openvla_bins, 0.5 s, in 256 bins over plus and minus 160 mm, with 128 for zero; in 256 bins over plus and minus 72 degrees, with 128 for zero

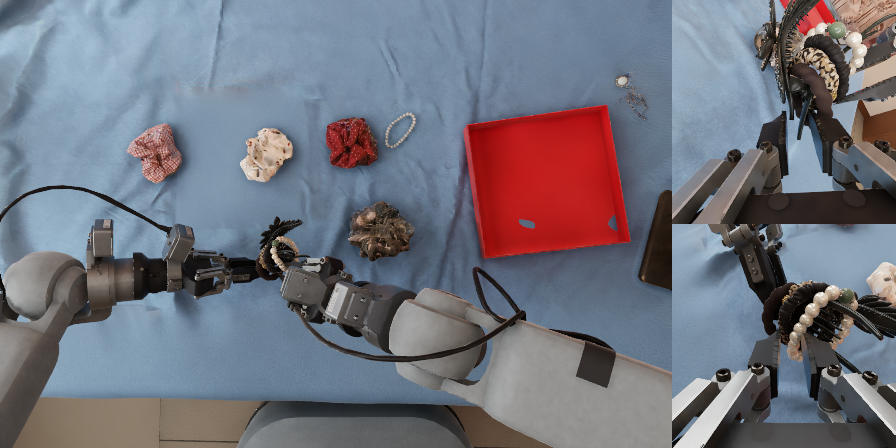R -77 73 725, -59 -17 79, 33 -94 4, 19. L -119 72 754, 91 -2 40, 37 43 -82, 17. Camera 855, -4 -5 -100

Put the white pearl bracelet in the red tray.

129 126 127 128 128 128 0 128 128 128 128 128 128 0
